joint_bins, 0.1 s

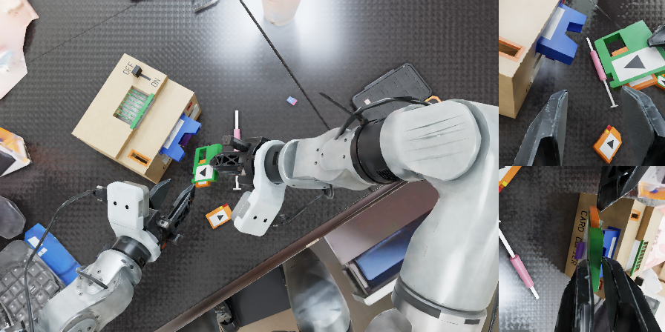R joints -115 -55 145 -24 10 3 -21, 279 -45 116, 39 64 -67, 34 57 75, 8. L joints -37 65 -66 -28 -81 2 16, 272 22 87, 59 -68 -44, -57 -73 36, 37. Camera 142 -47 720, 19 -6 -98, -35 -94 -1

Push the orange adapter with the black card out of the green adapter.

160 124 108 123 118 160 117 0 127 129 128 127 128 128 130 119
